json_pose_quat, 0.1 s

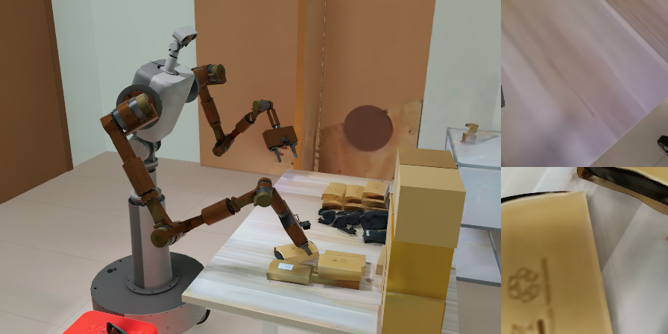R 763 -355 64, 45 28 -85, 41 -91 -8, 84. L 587 364 123, 43 -44 -79, -72 -70 0, 84. Base. Camera 923 -1853 892, -21 91 -34, 97 23 0
{"right": {"position": [0.763, -0.355, 0.064], "rotation": [0.096, -0.943, -0.190, -0.257], "gripper": 0.084}, "left": {"position": [0.587, 0.364, 0.123], "rotation": [0.125, 0.871, -0.369, 0.297], "gripper": 0.084}, "base": [0.000, 0.000, 0.000]}

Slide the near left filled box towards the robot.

{"right": {"position": [0.794, -0.308, 0.064], "rotation": [0.082, -0.935, -0.248, -0.241]}, "left": {"rotation": [0.124, 0.872, -0.369, 0.297]}, "base": [0.000, 0.000, 0.002]}
